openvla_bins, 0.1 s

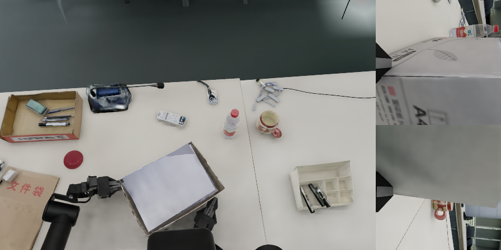R 108 312 1228, 45 -73 51, 89 41 -21, 0. L -258 250 1267, 92 -6 38, 21 91 -37, 0. Camera 1325, -2 -39 -92

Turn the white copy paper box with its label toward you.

129 126 129 128 128 126 0 128 130 127 128 128 125 0
